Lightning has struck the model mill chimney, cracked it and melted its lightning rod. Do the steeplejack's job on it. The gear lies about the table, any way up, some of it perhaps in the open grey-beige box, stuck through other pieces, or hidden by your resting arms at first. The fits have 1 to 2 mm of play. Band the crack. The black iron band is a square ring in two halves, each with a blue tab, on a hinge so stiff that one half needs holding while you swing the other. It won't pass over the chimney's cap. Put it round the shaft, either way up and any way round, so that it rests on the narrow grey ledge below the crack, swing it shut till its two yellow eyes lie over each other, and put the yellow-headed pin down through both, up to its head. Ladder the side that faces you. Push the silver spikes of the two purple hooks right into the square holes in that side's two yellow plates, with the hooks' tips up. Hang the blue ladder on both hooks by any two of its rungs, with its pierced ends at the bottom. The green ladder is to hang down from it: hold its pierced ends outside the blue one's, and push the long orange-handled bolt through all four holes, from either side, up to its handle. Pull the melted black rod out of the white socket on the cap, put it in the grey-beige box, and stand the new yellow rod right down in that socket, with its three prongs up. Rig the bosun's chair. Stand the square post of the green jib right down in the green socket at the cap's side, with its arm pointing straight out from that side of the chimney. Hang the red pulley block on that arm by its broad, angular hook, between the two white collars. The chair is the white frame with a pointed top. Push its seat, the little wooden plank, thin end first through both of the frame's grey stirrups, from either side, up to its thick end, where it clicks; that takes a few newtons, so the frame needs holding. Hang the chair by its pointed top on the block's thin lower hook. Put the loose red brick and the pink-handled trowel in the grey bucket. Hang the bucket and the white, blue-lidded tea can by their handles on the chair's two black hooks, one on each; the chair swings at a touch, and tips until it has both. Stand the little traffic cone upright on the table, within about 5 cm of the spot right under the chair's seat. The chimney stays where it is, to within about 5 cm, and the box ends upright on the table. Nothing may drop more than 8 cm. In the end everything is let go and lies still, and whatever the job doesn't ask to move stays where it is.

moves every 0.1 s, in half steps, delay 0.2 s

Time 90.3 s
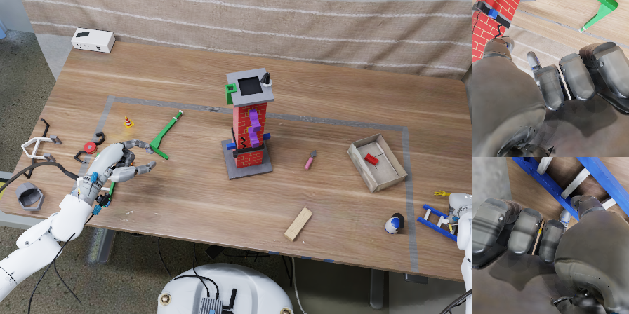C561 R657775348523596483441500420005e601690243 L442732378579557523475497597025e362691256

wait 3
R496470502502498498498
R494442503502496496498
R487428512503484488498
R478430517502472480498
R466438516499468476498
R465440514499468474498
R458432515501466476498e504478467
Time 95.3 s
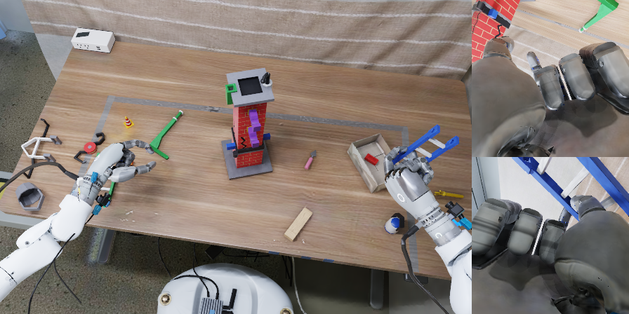C561 R599697364534499594589533468005e601681215 L442732378579557523475497597025e362691256

R474468501476500521498
R482480500477504527498
R484478502479506529498
R484478502479508529498
R484480502479508529498
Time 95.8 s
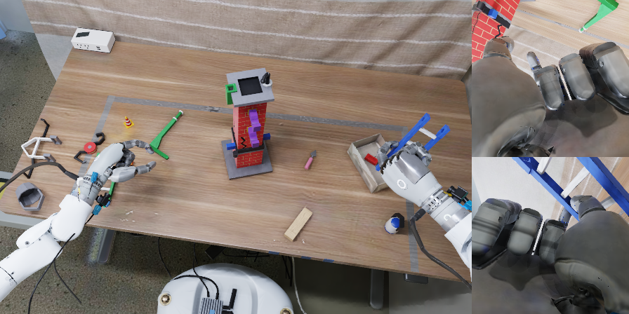C561 R592692364531523592585537462005e604672216 L442732378579557523475497597025e362691256

R484476504485508530498
R486476504490510531498
R486480504492512533498
R484482502496514535498
R484484502496516535498e491530489
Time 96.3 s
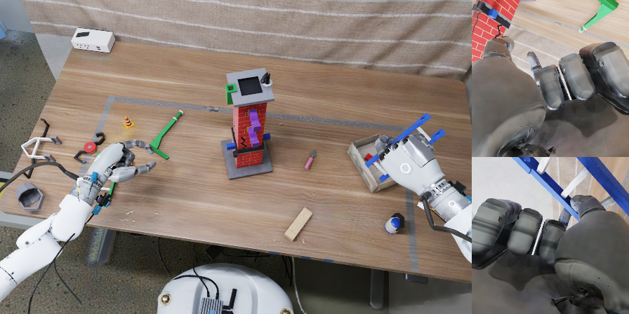C561 R588689364528547584567553448005e605671217 L442732378579557523475497597025e362691256

R484488500496516535498e491532489
R480480500498516534498
R480482500498516536498
R474482501502516536498
R472482501504518536498
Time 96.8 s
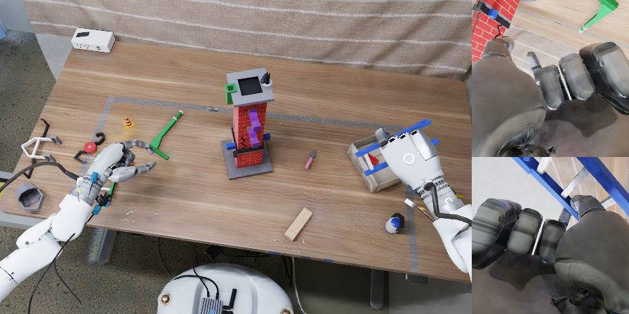C561 R584685364521559578536569437005e603677215 L442732378579557523475497597025e362691256

R464482498504516536498
R460480499504514536498
R456476499509508537498
R450474500511504539498
R448474500513500539498
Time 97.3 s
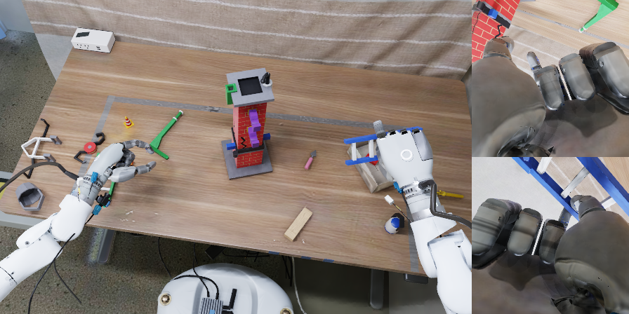C561 R576681364512562578503578438005e599684213 L442732378579557523475497597025e362691256

R443474499515496539498
R445476499515494539498
R446478500513494539498
R446480500513494539498e471552514
R445480499513494539498e468556516
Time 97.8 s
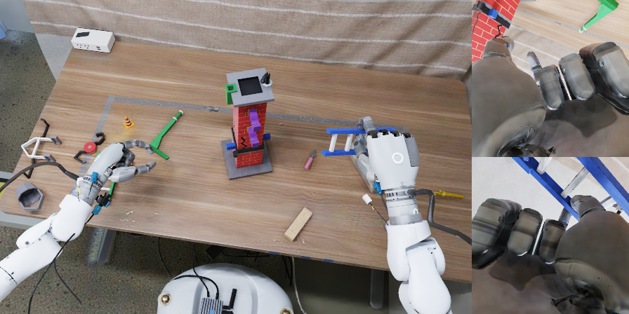C561 R563676364490553584476581446005e595694214 L442732378579557523475497597025e362691256

R446482500511494539498
R444484501511494539498
R440486501509494539498
R438490501507494541498
R460492501505496526498
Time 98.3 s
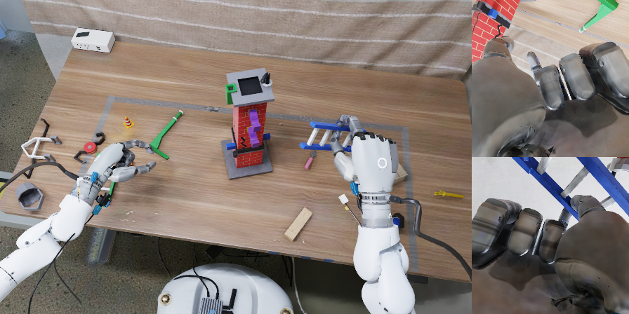C561 R551673364472540587455575451005e588704218 L442732378579557523475497597025e362691256

R466496500503496522498
R468496500503496524498
R462498501503496524498
R476498501502498516498
R482498500502498514498
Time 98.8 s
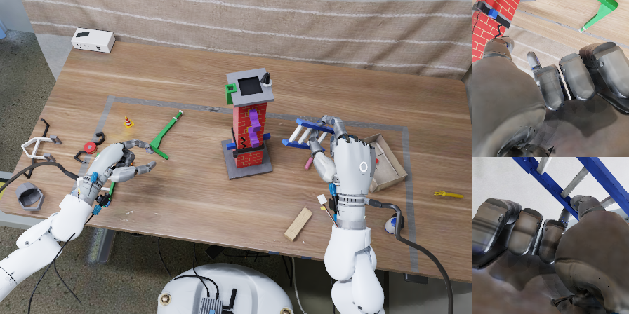C561 R540672364460528587439563452005e580713221 L442732378579557523475497597025e362691256

R484500502502500514498
R484502502500500514498
R484502502499500512498
R486500502499500512498
R486500502499498512498
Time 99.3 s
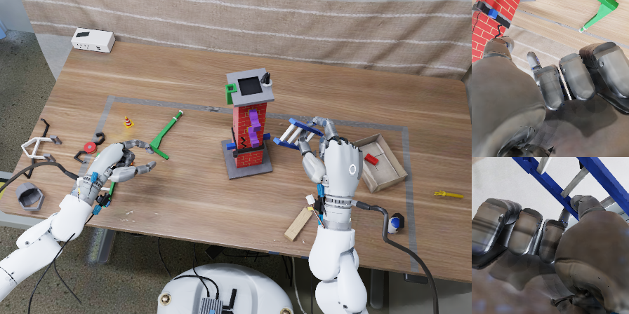C561 R536673365456523587433556451005e576717223 L442732378579557523475497597025e362691256

R488498499501498510498
R494498501
hold
hold
hold
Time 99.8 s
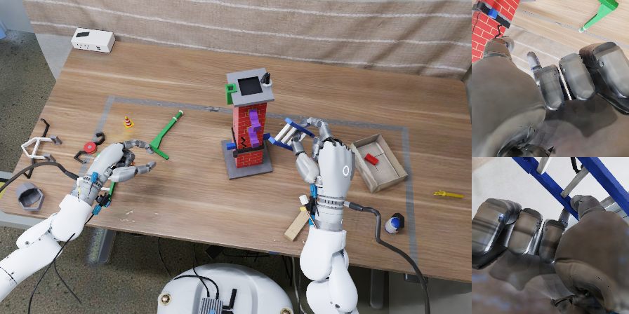C561 R533673365454520586430551451005e571720224 L442732378579557523475497597025e362691256

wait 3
R482510502498502516498
R462520505496502533498
R448532506493502541498
R451536508491504541498
R455544511489508540498
R459550513488512538498
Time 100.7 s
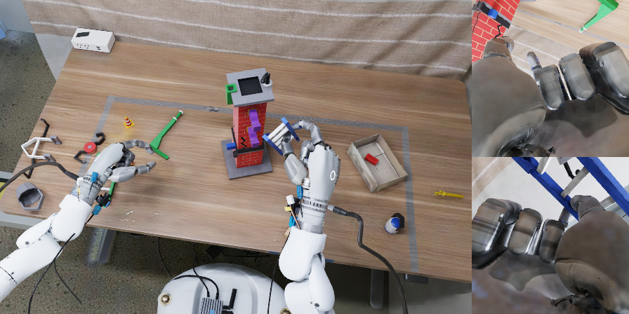C561 R526678366453511588418530452005e558725226 L442732378579557523475497597025e362691256

R466560516486516532498
R468568518481520526498
R477544513488512516498
R484540514489512509498
R496548517487520508498
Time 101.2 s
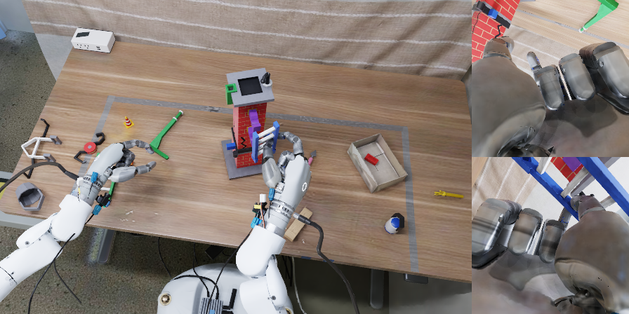C561 R519692370463512592407503462005e537729228 L442732378579557523475497597025e362691256

R490552515487518508498
R491528509492508503498e471498512 Le500502500
R497512504
Re503500506 Le500502500
R500514504496506498498
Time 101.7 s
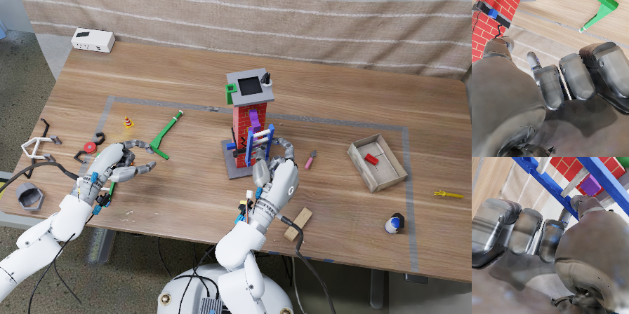C561 R519701372473518595404497473005e528729231 L442732378579557523475497597025e363691256

R500514504496506498498e500502514 Le500500500
R497516506496506498498
R498508504e506502515 Le500500500
R497512504496504498498
R499514506496506497498
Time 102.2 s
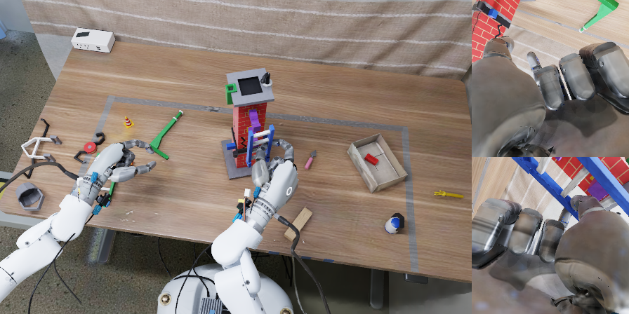C561 R519704373477520595403497477005e527729233 L442732378579557523475497597025e363691256

R499516506496506498498
R498510504e501500510 Le500500500
R500508502498502498498
R500510504496504497498
R500514504496506498498
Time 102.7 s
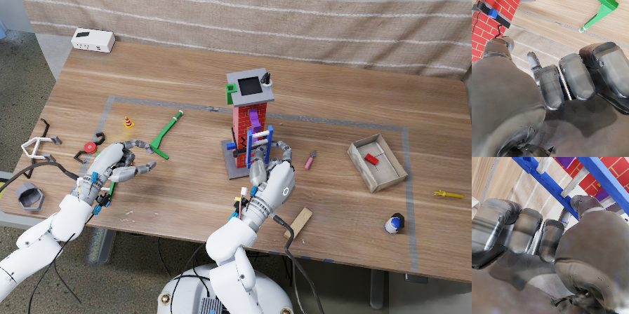C561 R519707374482523595402497482005e526729236 L442732378579557523475497597025e363691256

R498510504496504498498
R498506504
hold
hold
hold
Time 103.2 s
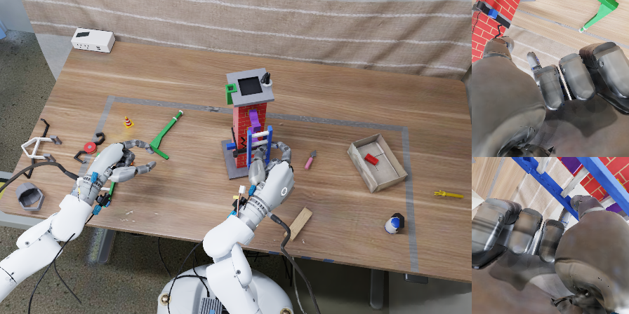C561 R519709375485527595401498485005e524729238 L442732378579557523475497597025e363691256

hold
Re507502505 Le500502500
R497498512500506502498
R499496512e497498525 Le500502500
R494494521500506504498
R495494529
R492496535
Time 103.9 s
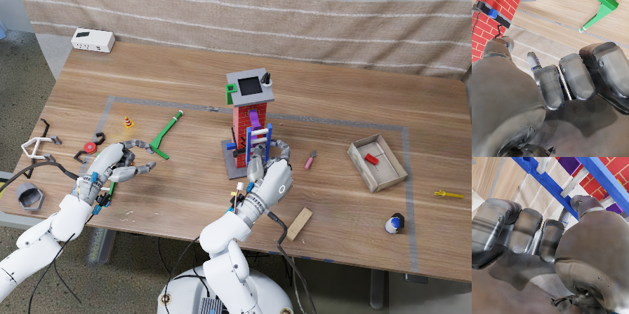C561 R519709377488526596401497488005e523728242 L442732378579557523475497597025e363691256

R498498534e481492528
R498498534e473490523
R498502520
R500508516
R500512516
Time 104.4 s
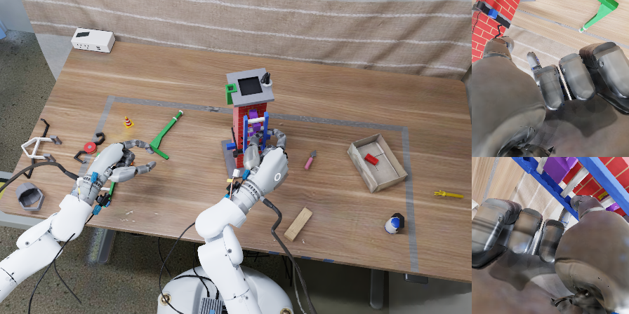C561 R517708384488526596401496489005e519727248 L442732378579557523475497597025e363691256

R502510514
R503506506e499498508 Le500500500
R504508502
R502512500
R504518500
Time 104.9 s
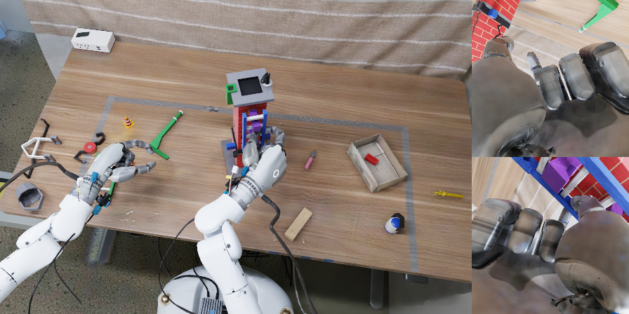C561 R517710387488526596401496488005e518726250 L442732378579557523475497597025e363691256

R504520500
R504520500
R504514498
R504508498
R504506498
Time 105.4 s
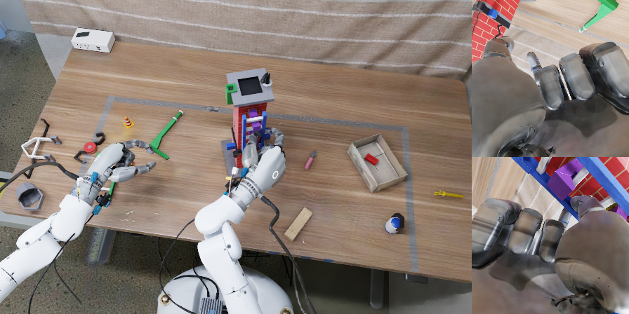C561 R516713387488526596401496488005e518727249 L442732378579557523475497597025e363691256

R504504498
R504504498
R504506498
R504504500
hold
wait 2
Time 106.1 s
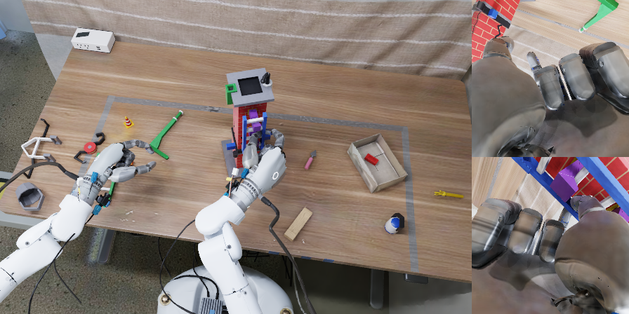C561 R517713387488526596401496489005e519727249 L442732378579557523475497597025e363691256

R502502500500502500518
R500502500500502500518
R498502500500500500510
hold
hold
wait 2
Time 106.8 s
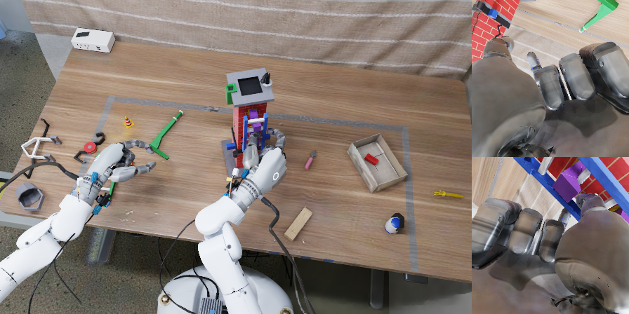C561 R517714387489526596401496490017e519727249 L442732378579557523475497597025e363691256

Re507502505 Le500502500
R500498484
R503494471
R502500468
R502506480e513504488 Le500500500
R502504484
R500500484
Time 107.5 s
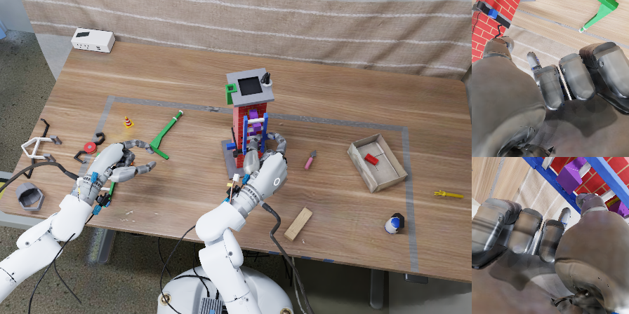C561 R518713383489526596401496489017e520727246 L442732378579557523475497597025e363691256

R500500484
R501504488
R503504488
R502502486
R501502490e510502497 Le500500500
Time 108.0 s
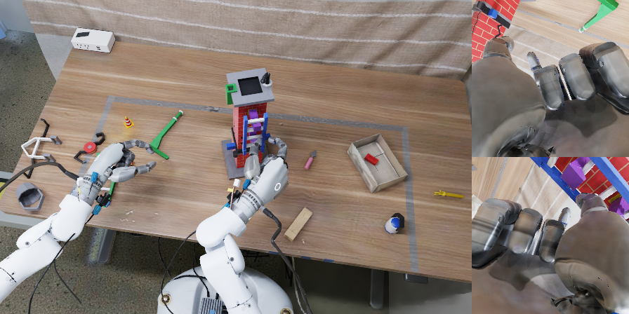C561 R518713380489526596401496489017e522728244 L442732378579557523475497597025e363691256

R501502488
R499500492e506502497 Le500500500
R499500494
R500504496
R500504498
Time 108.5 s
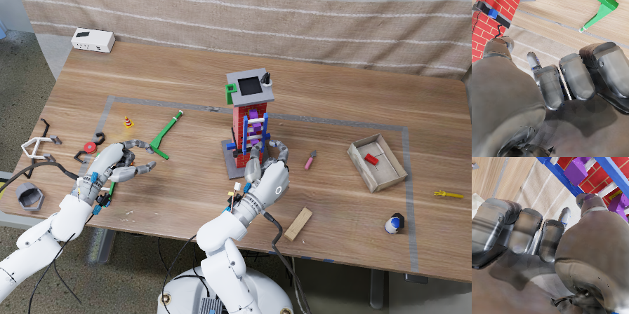C561 R518713378489526596401496489017e524728241 L442732378579557523475497597025e363691256

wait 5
R489514489497488510500 L476518501496486502500
R477528479494478521500 L452534502493472505500
R487522477498484514500 L461530497494478503500
R489520477497484512500 L461526497494480503500
R479526476496476517500 L446530500493474505500
R487522479497482512500 L454528500493478505500
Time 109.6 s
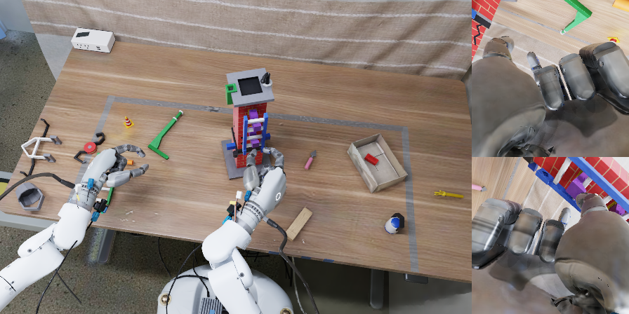C561 R513718374472526592404484476017e527729234 L433737379573560533460499591025e363691251

R489524477497482510505e500492446 L455528497494478503500
R481526476495476513505e505492443 L443528499495474505500
R489530475495480511500 L449528498492478503500
R489526477497478506500 L451526498494478503500
R481526476497474506500 L441528499495472505500
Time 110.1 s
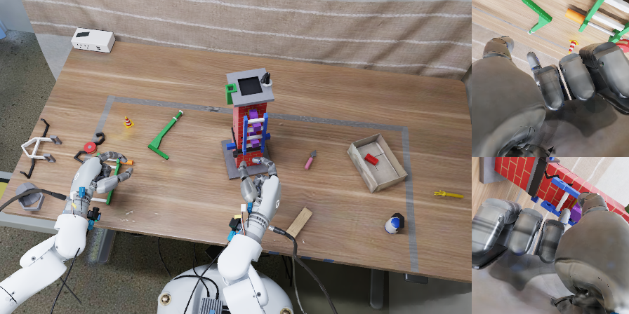C561 R507724368451525584414472458021e532728223 L420745379562566543441503581025e363692247

R487522477497480504500 L449528498493476505500
R487522477497478504500 L451526498492476503500
R479522476497470506500 L444528501493472505500
R490520481496478502500 L458522501494478503500
R490518481496478502506 L460522501494478503500
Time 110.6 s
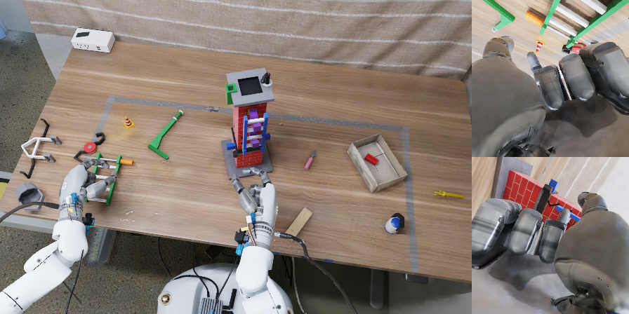C561 R501730363433523570427466442021e541727217 L407752378549571551425503566025e365695244

R475520477497468506506 L446528500493470505500
R490514485498478502500 L464520500496478502500
R494516487496480502500 L472516501496478502500
R477516479495470509500 L458524501493470507500
R479516478493466511507 L462526501491466505500
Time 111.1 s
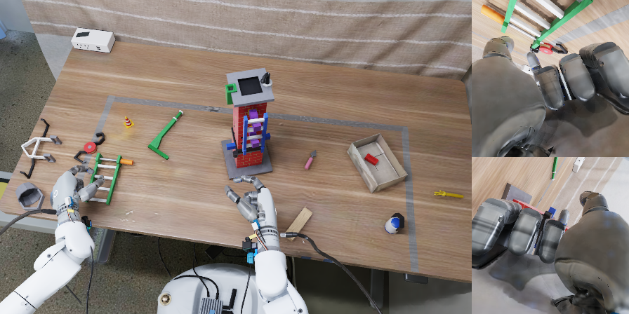C561 R495734357416521550445459427026e553725216 L394758378532576556412503547025e372704245

R482512482489466511507 L470520504491464505500e577574519
R484500488490470513507 L482516504491464505500e596582525
R485494492488474516505 L495516505492464503500
R487490495484476518506 L501506508496480502500
R488482499482478520500 L507498509
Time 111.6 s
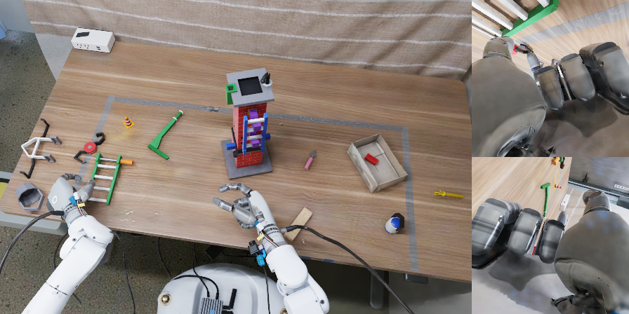C561 R487737351403512521476445420036e560724220 L385764377508583556401499515025e386718249

R492474503480480521507 L500498504e523512493
R493472505478480521506 Le527514489
R493468509478482519506 L506506497
R493466509476482517500
R495468509476484517505
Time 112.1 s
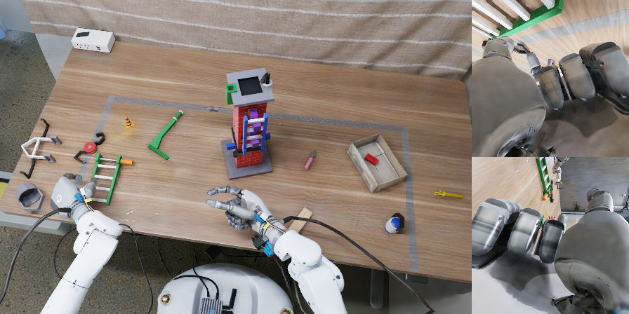C561 R482733348400496502502428430044e563725229 L386764378507583556401499514025e394722251

R495470511476484517500
R495476509474484519500 Le523510491
R495476509474486519500 Le523510489
R495482509474488519500 L502504498
R493484507474488521500e506494550
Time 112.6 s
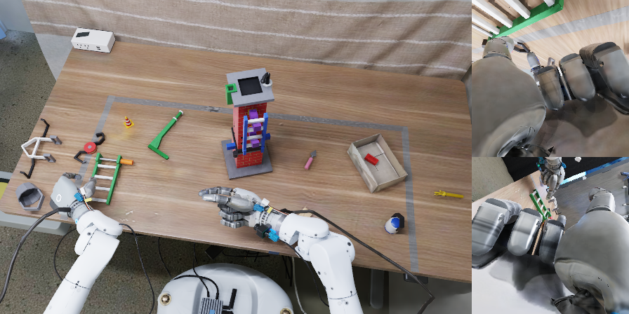C561 R479728347403477489525416452049e562726242 L386764378507583556401499514025e395723250

R495488505472488521500e511490545 L496498500
R496500502472488519500
R492500503472490521500
R490496501471490524500 Le513506492
R490496499471490524500e512490533 Le513506492
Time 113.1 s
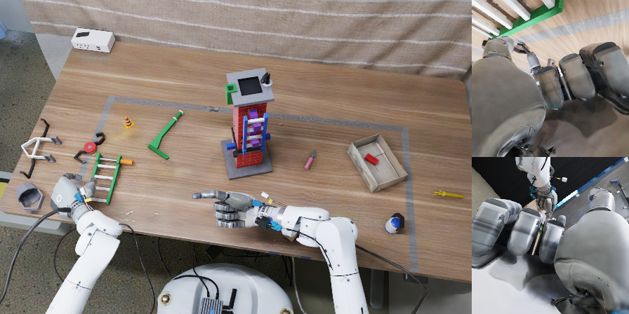C561 R477725346412454487548414481049e562724253 L386764378507583556401499514025e396724250

R490498501471490524500e520486530 L502504498
R492514501472490519500
R490510497470492522500
R494500499484496514500
R498500502497498504500e511494509
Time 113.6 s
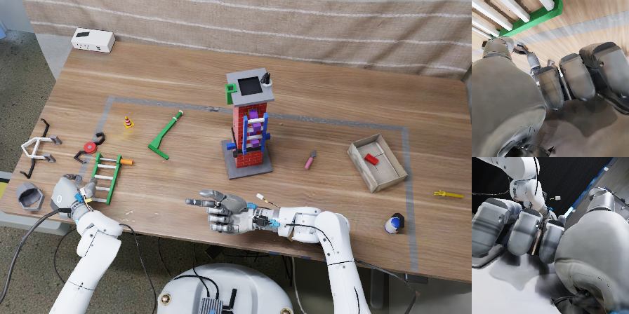C561 R474725344424435493565424505049e562723259 L386764378507583555401499513025e398724249

R501498506e517492506
R500502504
hold
R500496504
R500496504
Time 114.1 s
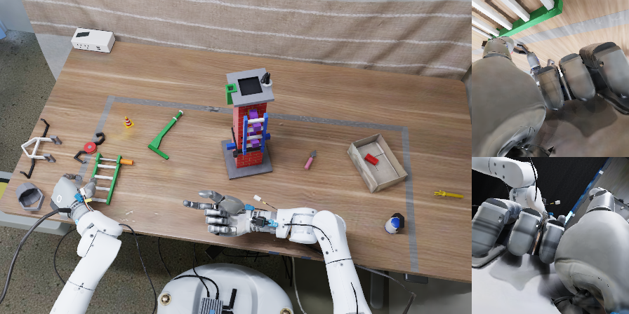C561 R474726344427432495568427510049e562723261 L386764378507583556401499513025e398724249

hold
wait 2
L503516506
L505530511
L505532511
L505524509
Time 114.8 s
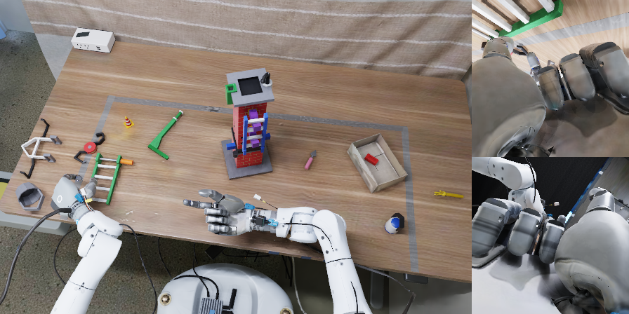C561 R474725345427432495568427510049e562723261 L386766378507583556401499513025e399725250

L503512506
L503510506
L503510506
L503512506
L503512506e516506500
